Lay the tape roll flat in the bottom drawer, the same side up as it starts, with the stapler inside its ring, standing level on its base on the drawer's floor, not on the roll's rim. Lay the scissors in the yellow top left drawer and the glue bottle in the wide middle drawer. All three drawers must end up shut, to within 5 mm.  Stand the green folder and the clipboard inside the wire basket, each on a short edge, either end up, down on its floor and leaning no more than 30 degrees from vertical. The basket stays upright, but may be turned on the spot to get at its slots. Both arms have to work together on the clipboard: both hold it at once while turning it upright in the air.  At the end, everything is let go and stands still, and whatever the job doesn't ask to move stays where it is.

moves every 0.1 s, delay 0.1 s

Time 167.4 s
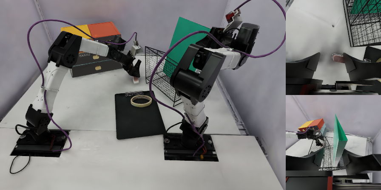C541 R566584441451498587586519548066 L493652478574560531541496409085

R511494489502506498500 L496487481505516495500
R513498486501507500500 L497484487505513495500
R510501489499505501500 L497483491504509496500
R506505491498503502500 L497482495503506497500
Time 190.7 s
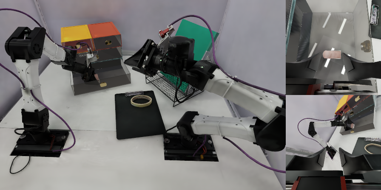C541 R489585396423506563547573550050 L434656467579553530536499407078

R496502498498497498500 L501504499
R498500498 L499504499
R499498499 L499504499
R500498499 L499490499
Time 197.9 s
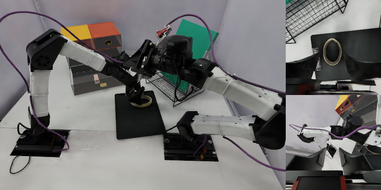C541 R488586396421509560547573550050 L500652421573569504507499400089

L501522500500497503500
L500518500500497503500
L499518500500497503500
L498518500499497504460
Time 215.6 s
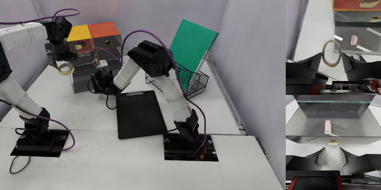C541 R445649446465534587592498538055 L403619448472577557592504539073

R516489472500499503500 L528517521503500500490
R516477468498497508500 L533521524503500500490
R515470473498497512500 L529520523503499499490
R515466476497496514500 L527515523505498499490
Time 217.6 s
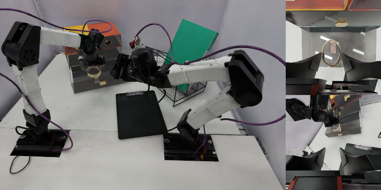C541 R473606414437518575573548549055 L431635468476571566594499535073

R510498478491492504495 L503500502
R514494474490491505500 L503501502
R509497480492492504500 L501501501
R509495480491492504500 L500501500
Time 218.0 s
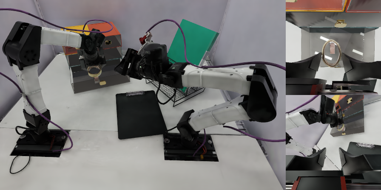C541 R479598408432513572564557551050 L432635469475570567593498536073

R507497480491492503500
R508493478491491504500
R507488480492492505500
R505484483494493505500
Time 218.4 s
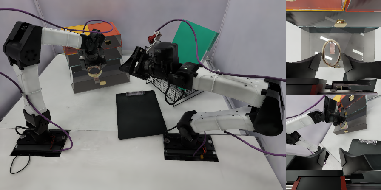C541 R484594403428513568558564550050 L432635469475570567593498536073

R501486486495493504500
R499489488495493503500
R498493491495494501500
R498492492496495501500
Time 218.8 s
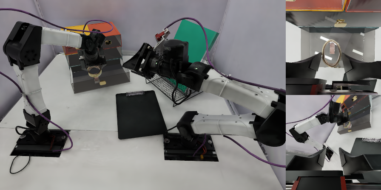C541 R487589399425509565552570550050 L432635469475570567593498536073

R497490493497495501500
R497490493498495502500
R497490494498495502500
R497491495498496501500
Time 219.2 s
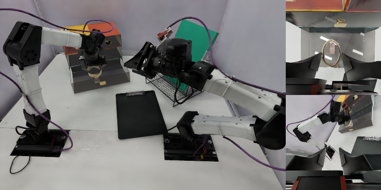C541 R489588397423509564549572549050 L432635469475570567593498536073

R496492496498496501500
R494494497499496500500
R494495498499496500500
R494496499499497499500
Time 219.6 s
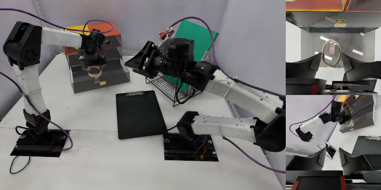C541 R489587396423508563548573549050 L432635469475570567593498536073

R494496499499497499500
R494497500
R495500500
R497501500
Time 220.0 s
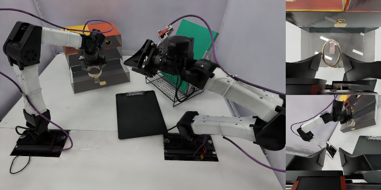C541 R488586396422509561547573549050 L432635469475570567593498536073

hold
R500498500
hold
hold
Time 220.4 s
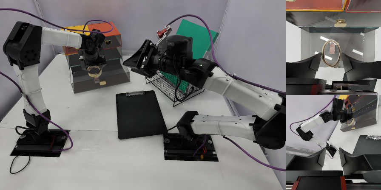C541 R488586396421510561547573549050 L432635469475570567593498536073

hold
L499503504
L498507509
L497513511
L498520513
L498527511
L499532507
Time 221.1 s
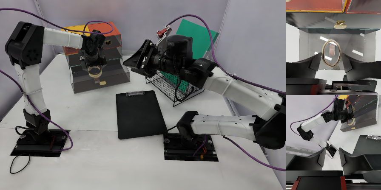C541 R488586396421510561547573549050 L431637472475569567593498537073

L500537502
L500539500
L500535501
L500530501
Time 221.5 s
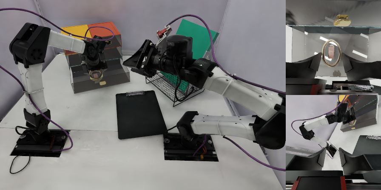C541 R488586396421510561547573549050 L431645472474569567593498537073

L500525501
L500524500
L499520499
L498517498497502501490
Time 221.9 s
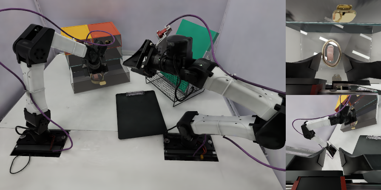C541 R488586396421510561547573549050 L432650473475569568593497537073

L498513498497502501490
L498512497497501501490
L498512497497501501518
L498512497497501501518
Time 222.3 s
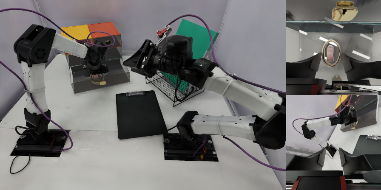C541 R488586396421510561547573549050 L432651473475569568593497537073

L498511497498501501517
L498508497
L499505498
L500502499
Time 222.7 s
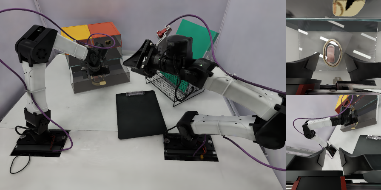C541 R488586396421510561547573549050 L431654473474570567593499536090

hold
L501487498
L501473496
L503456491
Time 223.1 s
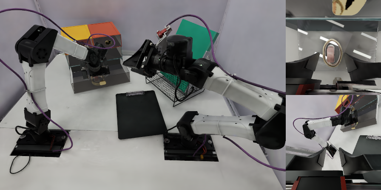C541 R488586396421510561547573549050 L431654472475570567593499536090

L506438489
L513436480506500498500
L518445469509500499500
L520462459508499501500
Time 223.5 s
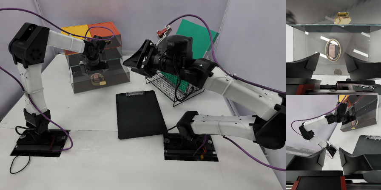C541 R488586396421510561547573549050 L432642470476569568594499535090

L517478454508497503493
L512485454508495504493
L509485456510494504495
L510490460514494504495
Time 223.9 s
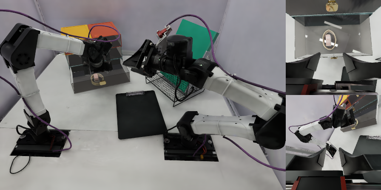C541 R488586396421510561547573549050 L441637457478565572595498531083

L511496463518493505495
L507501470518493505500
L506507482519493504500
L503510494519493503500
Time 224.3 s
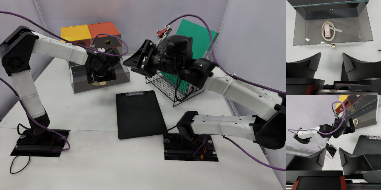C541 R488586396421510561547573549050 L447639445475557579595501530079

L501514500518493503500
L502511500515494502500
L504505502514495501495
L504500503513496500495
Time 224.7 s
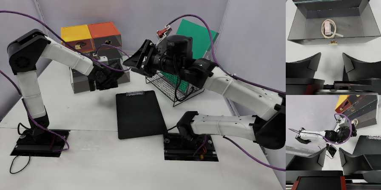C541 R488586396421510561547573549050 L447646443470547583594502533078

L502501503512496500500
L500502501510497501500
L501501500510497501500
L501500500509498501500
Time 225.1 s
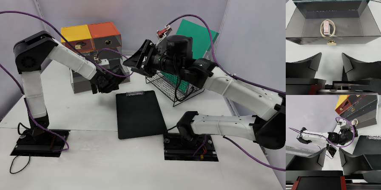C541 R488586396421510561547573549050 L448649444469542585594500534074

L501500500509498502500
L500499500508498502500
L500496500507498502500
L499494499506498502500
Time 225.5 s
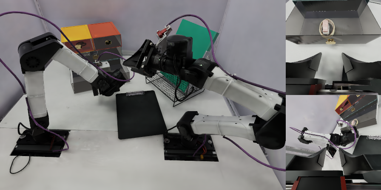C541 R488586396421510561547573549050 L449651444469539587594499534074

L498492499506498501500
L498493498505498502500
L498493498505498502500
L498494498504498502500
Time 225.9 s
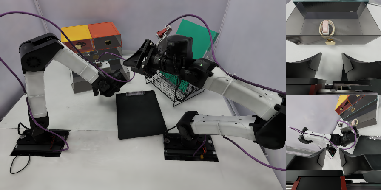C541 R488586396421510561547573549050 L449651445468537587594499535074

L497496499502499502500
L497498499
L498499500
hold
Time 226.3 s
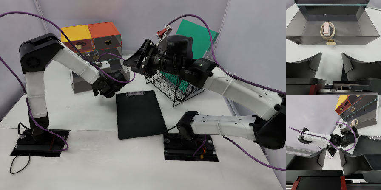C541 R488586396421510561547573549050 L449649444467534588593499536074

hold
hold
hold
hold
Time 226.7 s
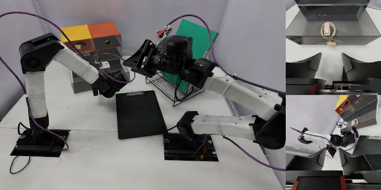C541 R488586396421510561547573549050 L448649444466534588593500536074

L497499511
L492499521
L490499530
L487500535
L493499534499502498500
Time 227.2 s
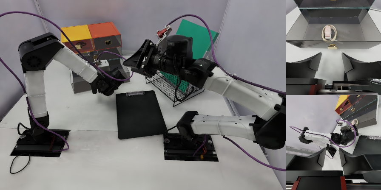C541 R488586396421510561547573549050 L445649449464533587593501538074

L497500532499504497500
L497502536499505498500
L494503542499505498500
L496503538500504498500
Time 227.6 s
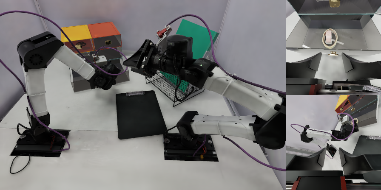C541 R488586396421510561547573549050 L441649458463533587592501539074

L496500541500504497500
L499496545502505496500
L502493543502505495500
L499492547503505495500
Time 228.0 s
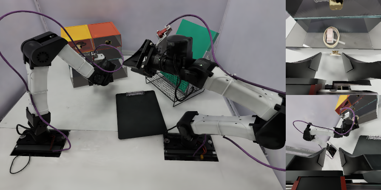C541 R488586396421510561547573549050 L436651468462535586592504539074

L498492549503505496500
L500492544503505496500
L500492544504505496500
L501491539503505496500
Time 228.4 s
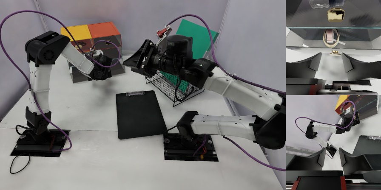C541 R488586396421510561547573549050 L432651478462535585592504540074

L502491537504505496500
L502491535504505495500
L502491531504505495500
L503491528504505496500
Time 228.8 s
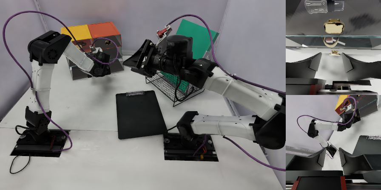C541 R488586396421510561547573549050 L430652486462536585592504539074

L504491525504505496500
L505491523504505496500
L505491522504504496500
L504490522505504496500
